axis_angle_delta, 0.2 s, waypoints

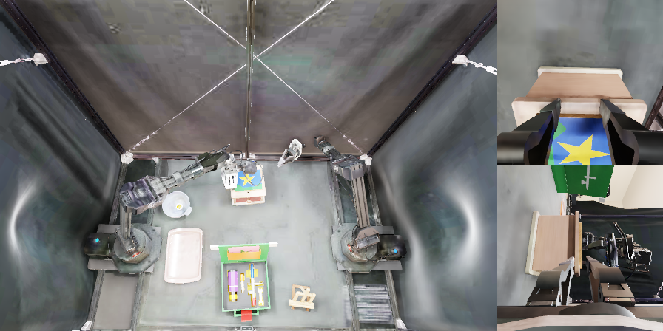R 354 -150 113, -64 77 0, 0 0 100, 15. L 264 74 123, 0 -9 -100, 99 11 -1, 39. Camera -204 20 1248, 43 -2 -90, 0 -100 2

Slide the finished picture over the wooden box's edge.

right rotation: -0.19 0.77 -0.61 0.3; gripper: 1.6
left position: 0.2 -1.8 0.2; rotation: 0.39 -0.91 -0.15 0.3; gripper: 4.0
